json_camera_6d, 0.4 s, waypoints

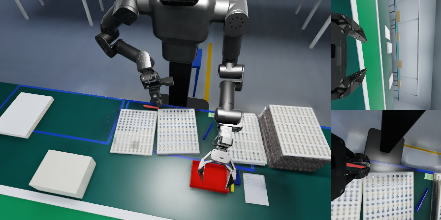R -30 -37 1302, 25 59 77, 1 79 -61, 11. L 196 333 826, -30 89 -35, -95 -24 21, 95. Camera 1051, 0 -60 -80
{"right": {"position": [-0.030, -0.037, 1.302], "rotation": [0.969, -0.161, -0.187, 0.015, 0.795, -0.606], "gripper": 0.011}, "left": {"position": [0.196, 0.333, 0.826], "rotation": [-0.104, -0.392, -0.914, -0.948, -0.240, 0.211], "gripper": 0.095}}

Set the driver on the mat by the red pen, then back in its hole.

{"right": {"position": [-0.031, -0.025, 1.269], "rotation": [0.969, -0.164, -0.186, 0.017, 0.793, -0.609], "gripper": 0.006}, "left": {"position": [0.196, 0.333, 0.826], "rotation": [-0.104, -0.392, -0.914, -0.948, -0.240, 0.211], "gripper": 0.095}}
